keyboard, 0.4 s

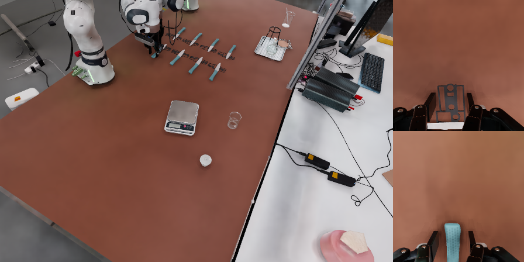R -210 828 1203, -4 99 10, -89 -8 44, 46. L -201 838 1333, -1 100 -3, 46 3 89, 48. Camera 848, 6 81 59, 100 -8 0

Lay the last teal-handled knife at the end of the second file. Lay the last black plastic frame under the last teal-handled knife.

R> d11 r41 s11 k1 q4 L> d14 r39 w9 q2 z18
